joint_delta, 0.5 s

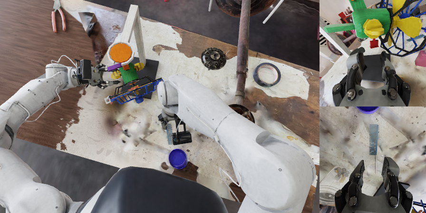R joints -134 96 132 -83 -107 -24 -65, 351 -3 82, -23 -5 -97, -41 91 5, 44. L joints 11 -22 6 -75 60 -39 61, 471 254 155, 29 -96 -2, -91 -27 -32, 35. Camera 203 4 833, 27 7 -96, 26 -97 0

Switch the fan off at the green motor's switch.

R500500500500500500500501 L501512504513519489524499
